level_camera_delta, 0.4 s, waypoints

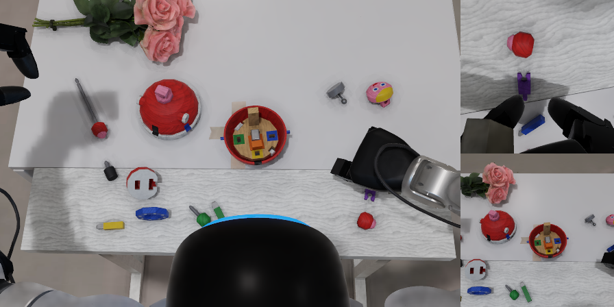R 166 796 252, 1 99 14, -97 -2 24, 25, tips -9 60 127, -13 94 124, -48 36 55. L -276 537 297, 61 79 -3, 36 -24 90, 13, tips 16 75 122, 16 94 127, 51 47 52. Camera 845, -6 93 35, 100 6 0

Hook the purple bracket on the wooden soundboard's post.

R515528497499501499507t500500500i500499500 L500500500500500500501t500501500i500499500
